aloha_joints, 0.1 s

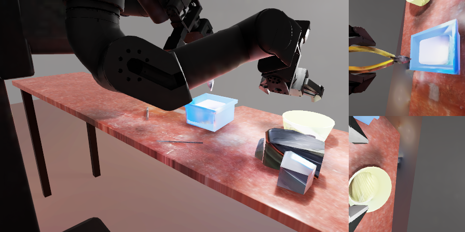R joints 8 -9 -16 -115 7 46 35, 465 -333 129, 79 20 -58, 24 -97 -1, 107. L joints -63 18 -93 -107 -75 14 -92, 430 -56 213, 67 5 -74, -19 98 -11, 54. Camera -224 -650 337, 60 71 -37, 76 -65 0
[-1.093, 0.307, -1.625, -1.874, -1.305, 0.248, -1.609, 0.51, 0.133, -0.154, -0.286, -2.003, 0.127, 0.809, 0.617, 1.00]

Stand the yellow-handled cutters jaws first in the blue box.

[-1.089, 0.306, -1.630, -1.862, -1.307, 0.252, -1.594, 0.13, 0.133, -0.154, -0.286, -2.003, 0.127, 0.809, 0.617, 1.00]
